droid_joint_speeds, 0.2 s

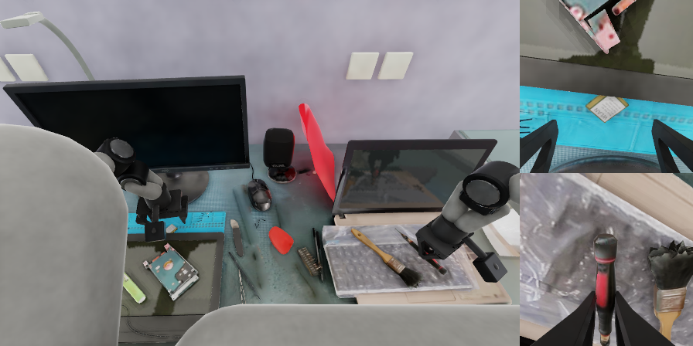R joints -42 72 -67 -105 -121 -55 4, 351 -327 69, 0 0 -100, -51 86 0, 15. L joints -30 51 -36 -80 -76 -63 -42, 460 311 33, 0 0 -100, -16 99 0, 78. Torso joints 708. Base. Camera 66 61 630, 70 0 -72, 0 -100 0

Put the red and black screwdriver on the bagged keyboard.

[0.10, -0.04, 0.01, 0.17, -0.14, 0.09, 0.10, 1.00, 0.00, 0.00, 0.00, 0.00, 0.00, 0.00, 0.00, 0.11, 0.000, 0.000, 0.000, 0.00]
